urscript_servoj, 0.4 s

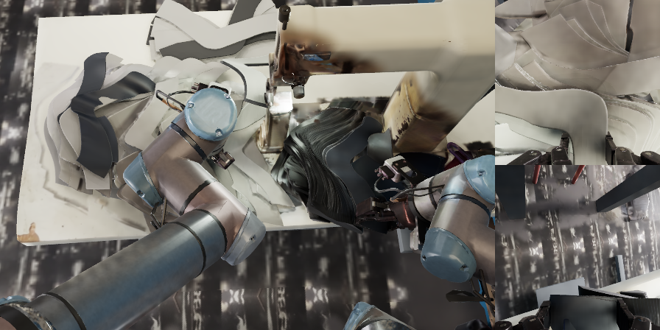R joints 58 -103 148 -126 -71 -23, 319 -242 49, 5 35 -94, 16 92 35, 70. L joints 44 -83 123 -136 -74 2, 482 103 103, 27 11 -96, 69 67 27, 39. Camera 77 29 1011, 37 -2 -93, -4 -100 0
servoj([1.0203, -1.7989, 2.5894, -2.2051, -1.2442, -0.3941]) # right
rq_move(51) # right
servoj([0.7703, -1.4440, 2.1406, -2.3675, -1.2909, 0.0421]) # left
rq_move(142) # left

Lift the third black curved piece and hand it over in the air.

rq_move(96) # right
servoj([0.9450, -1.6187, 2.1192, -2.2187, -1.4166, 0.0829]) # left
rq_move(191) # left
